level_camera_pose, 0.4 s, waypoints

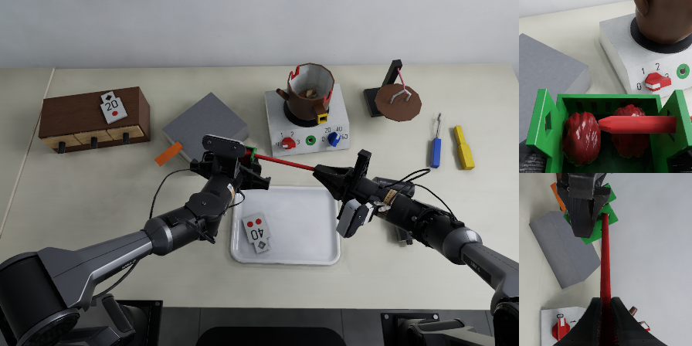R 104 650 294, -80 19 57, 13 -86 48, 7. L -65 682 344, 20 59 78, 97 2 -26, 68. Camera 855, -3 91 41, 100 3 0
R526662324420519557513414548007 L484670336520559578597502474068

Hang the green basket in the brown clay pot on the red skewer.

R526662324420519557513414548000 L486671335519559578597501475064
